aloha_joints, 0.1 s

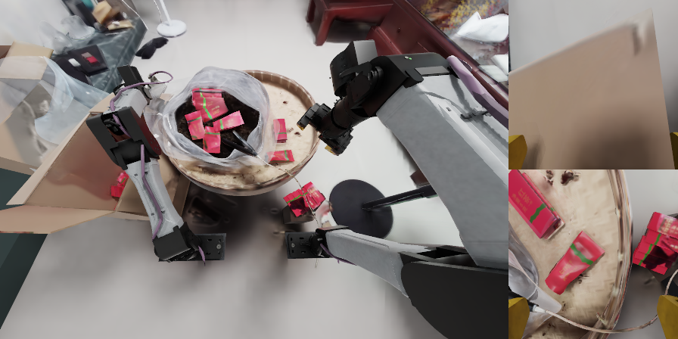R joints 6 80 78 -70 2 47, 297 -182 631, 32 -1 -95, -62 -76 -20, 84. L joints 22 155 135 -25 1 43, 629 467 462, 66 25 -71, -18 -86 -47, 92. Camera 33 12 990, 41 -2 -91, -2 -100 1
[0.392, 2.702, 2.355, -0.434, 0.022, 0.751, 0.97, 0.110, 1.404, 1.370, -1.216, 0.039, 0.816, 0.89]

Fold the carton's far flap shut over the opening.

[0.400, 2.701, 2.367, -0.425, 0.010, 0.750, 0.98, 0.110, 1.404, 1.370, -1.216, 0.039, 0.816, 0.89]
